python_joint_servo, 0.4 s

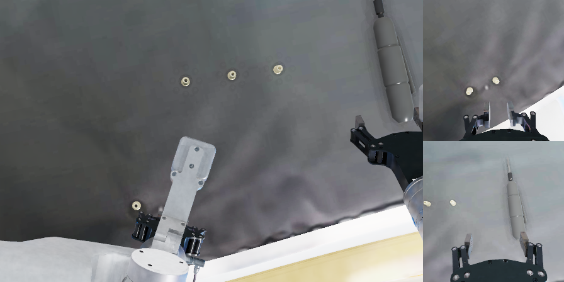R joints -8 20 0 -127 28 61 -10, 466 -232 928, 82 10 -56, 14 -99 2, 71. L joints -79 30 109 -122 -128 4 78, 349 57 854, 47 -3 -88, -26 -96 -11, 26. Camera 169 4 1776, 31 0 -95, -1 -100 0
right.servo_j([-0.133, 0.350, -0.005, -2.214, 0.497, 1.058, -0.183])
right.gripper.move(0.071)
left.servo_j([-1.379, 0.524, 1.901, -2.132, -2.236, 0.067, 1.354])
left.gripper.move(0.026)

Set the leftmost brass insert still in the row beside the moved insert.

finish()
